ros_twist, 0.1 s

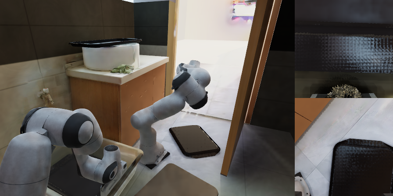R -133 -843 350, 13 12 -98, -73 -66 -18, 78. L 52 -80 22, -1 1 -100, 1 -100 -1, 30. Camera -418 477 864, 40 -83 -38, -90 -44 0

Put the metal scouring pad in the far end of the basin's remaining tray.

right_twist: {linear: {x: 0.000, y: 0.000, z: 0.000}, angular: {x: 0.00, y: 0.00, z: 0.00}}
right_gripper: {position: 0.078}
left_twist: {linear: {x: 0.102, y: -0.003, z: 0.078}, angular: {x: 0.00, y: 0.00, z: 0.00}}
left_gripper: {position: 0.022}
